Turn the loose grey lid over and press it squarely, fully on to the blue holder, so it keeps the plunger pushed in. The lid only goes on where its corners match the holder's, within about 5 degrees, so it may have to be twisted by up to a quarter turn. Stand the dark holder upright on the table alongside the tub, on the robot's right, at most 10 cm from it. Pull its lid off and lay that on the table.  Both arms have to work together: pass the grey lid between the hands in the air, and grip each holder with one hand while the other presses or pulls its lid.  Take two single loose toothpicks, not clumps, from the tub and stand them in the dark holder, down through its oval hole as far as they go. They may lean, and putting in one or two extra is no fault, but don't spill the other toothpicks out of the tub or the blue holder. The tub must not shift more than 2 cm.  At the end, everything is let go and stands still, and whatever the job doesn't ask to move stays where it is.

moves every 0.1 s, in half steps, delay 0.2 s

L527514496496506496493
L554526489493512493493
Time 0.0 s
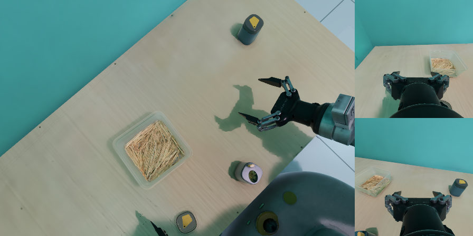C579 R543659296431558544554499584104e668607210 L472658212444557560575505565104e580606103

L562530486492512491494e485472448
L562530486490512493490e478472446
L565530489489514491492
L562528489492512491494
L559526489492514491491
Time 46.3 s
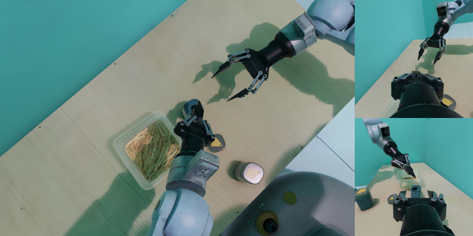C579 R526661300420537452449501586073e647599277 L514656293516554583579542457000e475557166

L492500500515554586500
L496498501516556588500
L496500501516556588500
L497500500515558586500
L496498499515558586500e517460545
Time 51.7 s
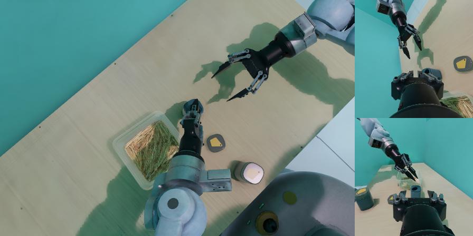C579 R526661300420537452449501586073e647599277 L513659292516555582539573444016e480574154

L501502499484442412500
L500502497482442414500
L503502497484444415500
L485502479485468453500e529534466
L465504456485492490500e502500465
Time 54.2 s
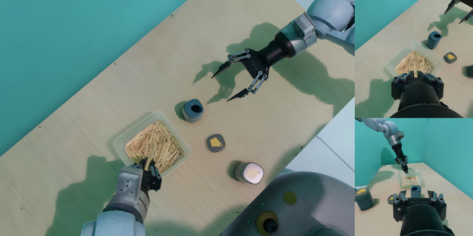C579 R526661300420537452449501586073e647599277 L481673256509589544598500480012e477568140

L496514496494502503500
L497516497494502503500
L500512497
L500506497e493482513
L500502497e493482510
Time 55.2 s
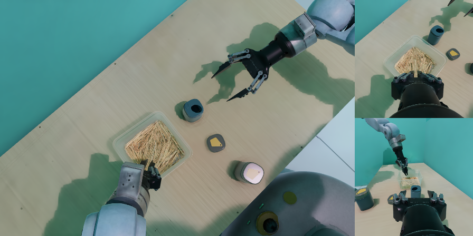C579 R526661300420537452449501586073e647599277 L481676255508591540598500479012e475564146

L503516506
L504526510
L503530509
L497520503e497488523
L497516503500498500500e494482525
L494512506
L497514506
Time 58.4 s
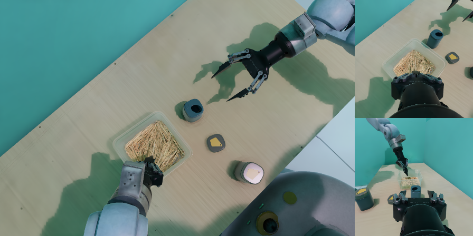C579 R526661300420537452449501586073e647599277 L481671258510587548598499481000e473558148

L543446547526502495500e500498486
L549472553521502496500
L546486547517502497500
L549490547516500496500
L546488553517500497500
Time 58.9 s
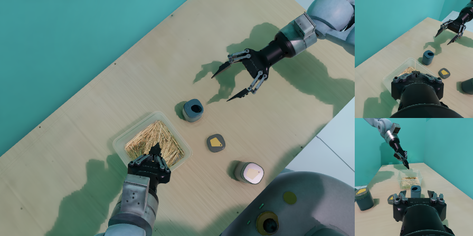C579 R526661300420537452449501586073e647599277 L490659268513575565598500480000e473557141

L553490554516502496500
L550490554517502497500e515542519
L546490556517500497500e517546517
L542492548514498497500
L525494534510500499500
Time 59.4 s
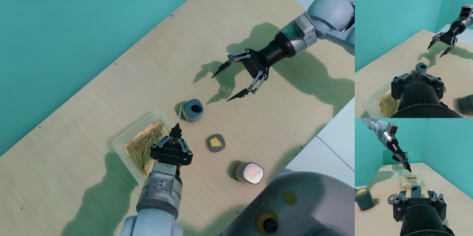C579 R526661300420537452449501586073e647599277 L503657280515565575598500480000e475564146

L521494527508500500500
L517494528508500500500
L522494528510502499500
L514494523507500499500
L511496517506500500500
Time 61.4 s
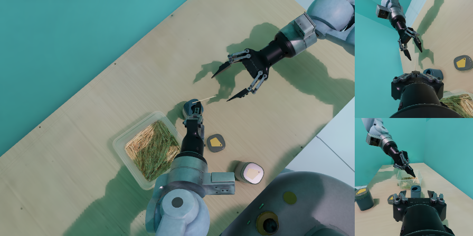C579 R526661300420537452449501586073e647599277 L514656292515555582496584445000e475556166

L496498501515556586500e507450550
L496498501516558588500e511452551
L497500500515558586500
L497500500515558589500
L493498501516558591500e525454557
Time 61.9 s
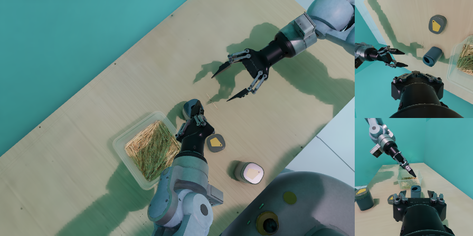C579 R526661300420537452449501586073e647599277 L514656292516554582416552482000e477544180

L494500500515558589500e525464548
L493500501509530550500
L497496503501508513500
L494498500
L496498501
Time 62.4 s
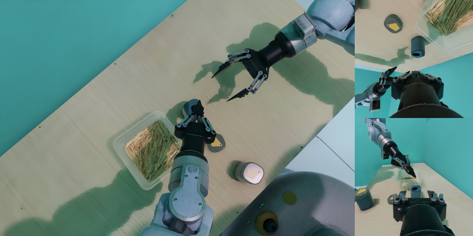C579 R526661300420537452449501586073e647599277 L514656292515555582402500518000e482535191

hold
hold
R500502500499514493492 L493486482501500501514
R500506497497528486492 L492472463501500501508
R504506484497530483486 L489468452500500500509e467484435
R504502482496530484490 L495468452e461490420
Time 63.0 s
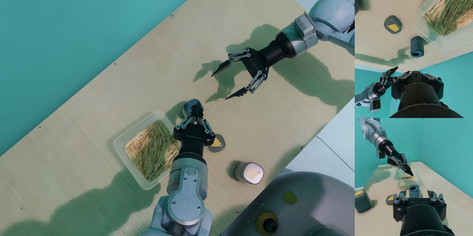C579 R526662301418541461459504591068e652599275 L512654289515555582402499518008e480533188

R503498483497528486485 L491466453500498497508
R502498484497530486489 L500466455501500499506
R500498486496530484485 L497478475e483494455
R500498483496530484490 L502494490e486512463
R499498484497530486485
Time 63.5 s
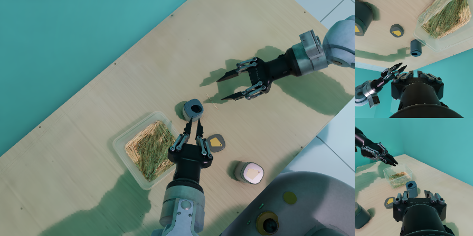C579 R527664300417554484488511599048e664600265 L510647278515554583402499519015e474529175

R499498484494530486489 L504498501
R500498486494532486485
R499496487497532486489 Le493512482
R497500486496530484485 Le493514479
R497502489494530486490e503488525
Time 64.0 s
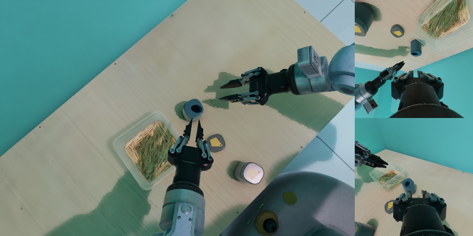C579 R528665298425566506520513597027e666603257 L510646278515554583402499519015e473530171

R499506490496532487487e509464572
R504516490499528482491
R497518483497528483494
R494520489497530483500 Le494512483
R494524486496530484500e450522504 Le496512482
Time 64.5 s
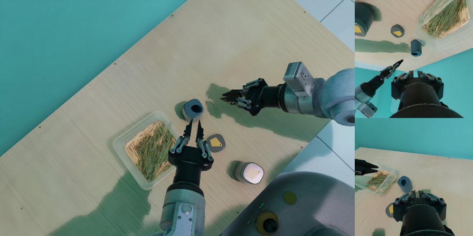C579 R530669297441577524550512586010e662604259 L511646278515554583402499519015e472532169

R494528489497530486500e445530487
R499530493497528486500
R497528491496522487500
R500524497497520489500e459514498
R500514500497512494500e479496527
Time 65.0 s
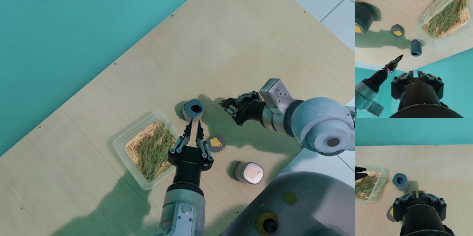C579 R530675294459585535571505570009e651610258 L510646278515554583402499518015e472533168

R499510501500508494500
R501514504501510493500
R496516493497512494500e473500515 Le497508489
R501516496497514494500e474494528 Le497508489
R501514504501512493500
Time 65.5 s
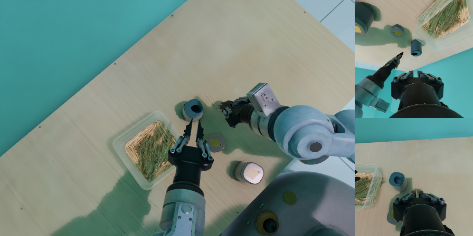C579 R530679293468587537579503561009e644611258 L510646278515554583402499519015e472533167

R500512500500506494500
R497506497e491492520
Re497490523
R500498506
hold
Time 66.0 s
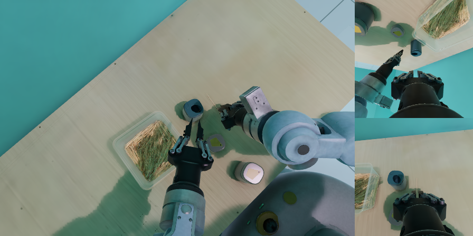C579 R530681293473588539582500557009e641611261 L510646278515554583402499518015e472534166

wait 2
R497516506
R493526510
R496524507
R494520506e493486530
R494518506500502500500e490484535
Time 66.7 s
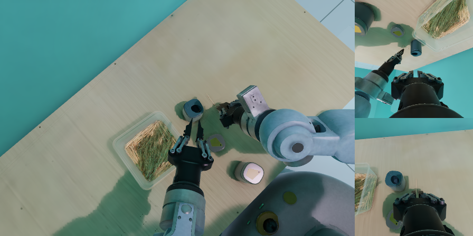C579 R530684295474588539582500557009e640610263 L510646278515554583402499518015e472534166

R498516510
R497514506
R499514504
R497514503e496490518
R497514500e496490518
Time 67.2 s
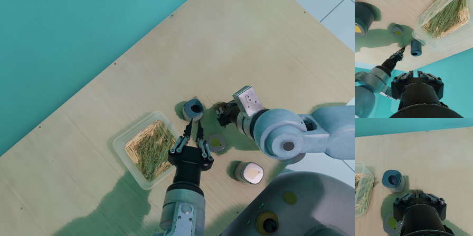C579 R529688296474588539583499556009e638608267 L510646278515554583402499518015e472534166

R500508503
R503506500
R504506499
R504506499
R503504500
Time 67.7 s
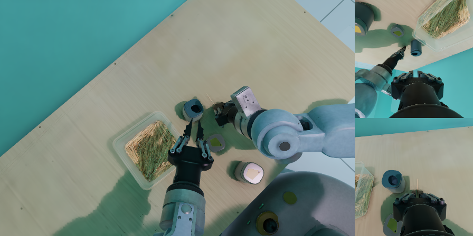C579 R528689296473588539583500556009e637607269 L510646278515554583402499518015e472534166

R503504500500500500491
R504504499500500500491
R504504499
R503502497
R503502497
R503502497
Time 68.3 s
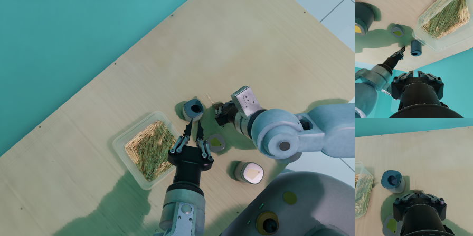C579 R528689296473588540583500556000e638606270 L510646278515554583402499518015e472534166

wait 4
R501474499
R500448500500496503500
R489422506506486511500
R487412507510476516500
R487416501511472517500e552448553
R484418498511470517500e549440556
R476426498513468519500
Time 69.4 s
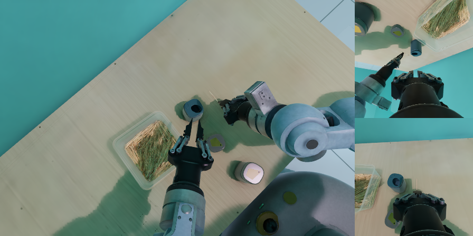C579 R530676296463585538574502567000e646601275 L510646278515554583402499518015e472534166

R469434497511470520500
R465452493510470518500
R460458494513470519500
R459466493513470519500
R458468491511472517500e503468525
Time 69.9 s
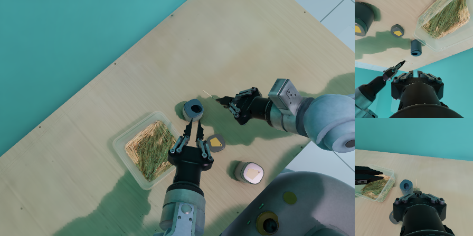C579 R524664294441574532552505586000e655589284 L510646278515554583402499518015e472534166

R473478501507484510500e497480520
R474480505507486510500
R470478501508482511500
R472480503508482511500
R480482505506490509500
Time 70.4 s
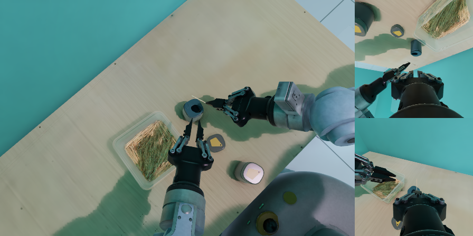C579 R517660290428565523533504594000e657584288 L510646278515554583402499518015e472534166

R484484507506494506500
R480482503506490506500
R479480504506490509500
R479480507506490509500
R480484503504490507500
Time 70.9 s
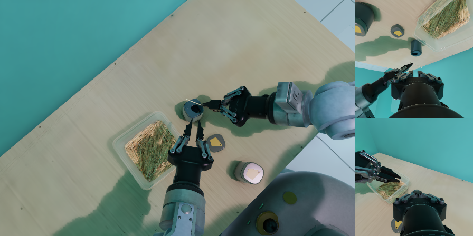C579 R514658290423561518524502597000e657582290 L510646278515554583402499518015e472534166

R482484507506492506500
R489486508540470498500
R491486508574448489500
R491490508586440485500
R490488504585438487500
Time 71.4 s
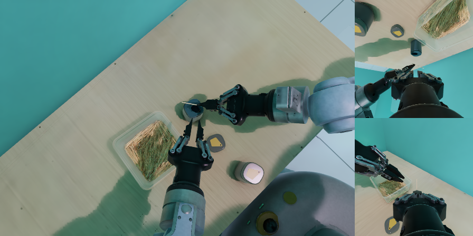C579 R512657289420558515500474597000e655579293 L510646278515554583402499518015e472534166

R491490506584440485500
R493490510585440487500e479470524
R491488506585440487500e477472522
R494492508584442485500
R490488504584440485500
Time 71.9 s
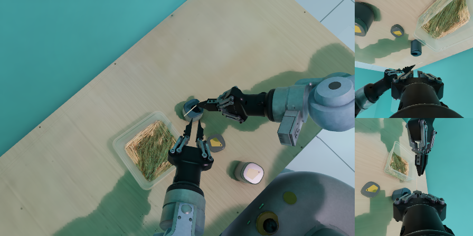C579 R512657290420558515450421536000e649570300 L510646278515554583402499518015e472534166

R490486507585440487500
R490488504585440487500
R490490501584440485500e474474517
R489488500584438485500e476476513
R490486501585440487500
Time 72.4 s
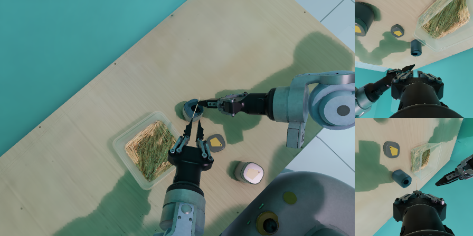C579 R512657290420558515445439444000e642562306 L510646278515554583402499518015e472534166

R490486501585440487500
R490488498584438485500
R489488500548464492500
R490488501513492499500
R490488501
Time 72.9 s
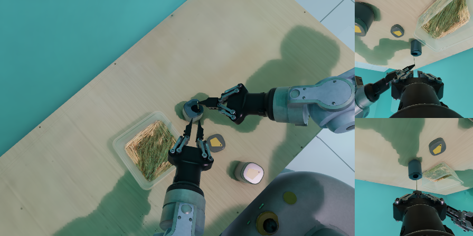C579 R512657290420558515481499402000e636556309 L510646278515554583402499518015e472534166

R490488498
R489488500
R489488500
R492490500
R496494499
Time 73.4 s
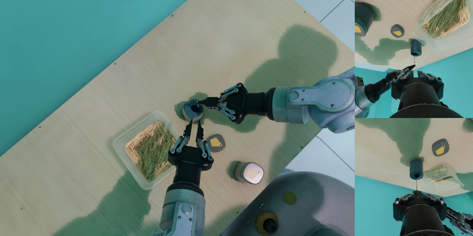C579 R511656290420558516480500402000e635555309 L510646278515554583402499518015e472534166

R496496499
hold
hold
hold
hold
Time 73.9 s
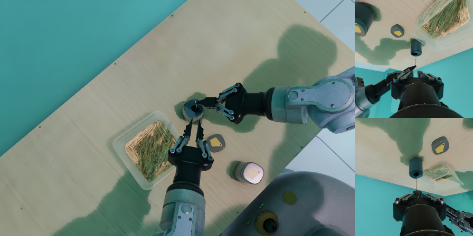C579 R510655290420558516481500402000e634556309 L510646278515554583402499518015e472534166

R490512498510498499500
R480522497523496497500
R490540496514496497500
R508548500
R514542509
R508532503
R506526500
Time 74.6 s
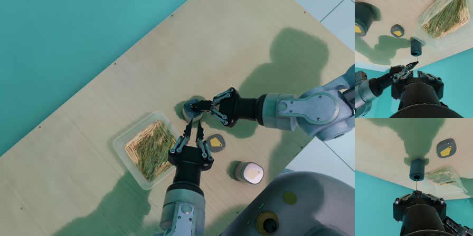C579 R508662290420557519483509402000e629560308 L510646278515554583402499518015e472534166

R507526501
R507524501
R507522501
R506520500
R506518500
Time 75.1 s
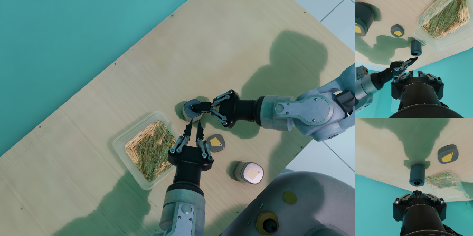C579 R509666290420557519483509402000e628562308 L510646278515554583402499518015e472534166

R506516500
R504512501
R504508499
R504506499
R504504499
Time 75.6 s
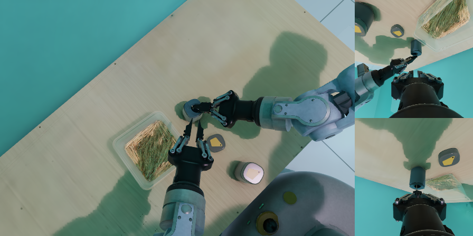C579 R509668291420557519483509402000e627563307 L510646278515554583402499518015e472534166

R504504499
R504504499
R501504499
hold
hold
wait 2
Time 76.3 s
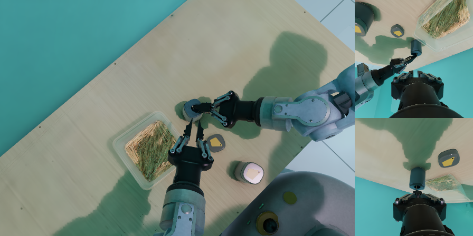C579 R509669291420557519483509402000e627563307 L510646278515554583402499518015e472534166

R500500500500500500516
R500500500500500500516
R500500500500500500513
hold
hold
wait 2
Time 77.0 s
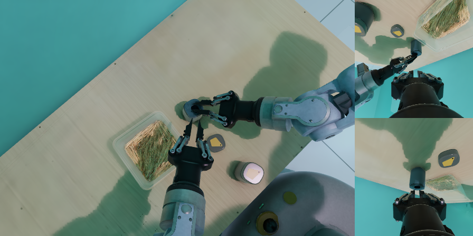C579 R509669291420557519483509402015e628563307 L510646278515554583402499518015e472534166

R514472497500500500509
R527442493500500500509
R530422490500500500514
R527418485500500500510
R527418485500500503514
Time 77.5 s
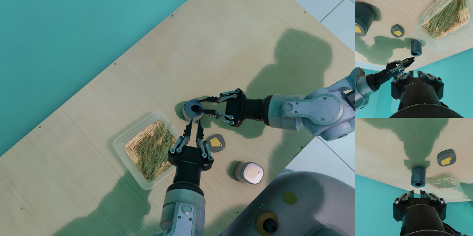C579 R514661290421558520482510402025e633558308 L510646278515554583402499518015e472534166

R527420485500500503510
R517450489500500500507
R501478493e517496497
R499494499e509504497
hold
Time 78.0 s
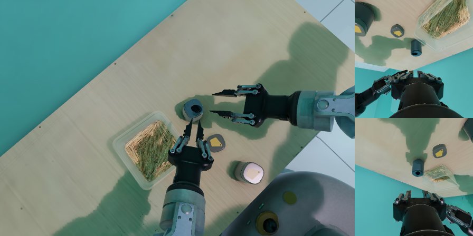C579 R519647288421557520482510402039e643551309 L510646278515554583402499518015e472534166

hold
hold
hold
hold
hold
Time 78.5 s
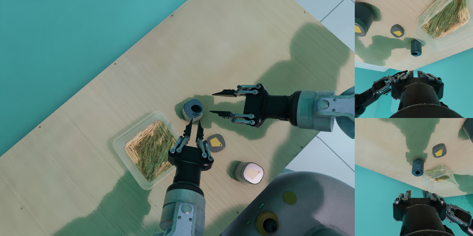C579 R519647288421557520482510402039e643551309 L510646278515554583402499518015e472534166

hold
hold
hold
hold
hold
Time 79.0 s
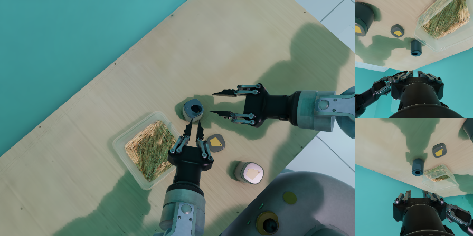C579 R519647288421557520482510402039e643551309 L510646278515554583402499518015e472534166

hold
hold
hold
hold
hold
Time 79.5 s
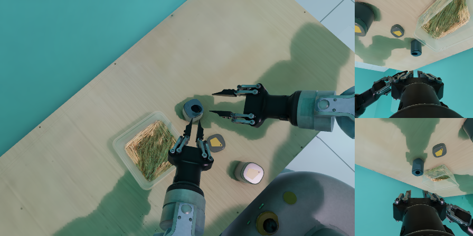C579 R519647288421557520482510402039e644551309 L510646278515554583402499518015e472534166

done
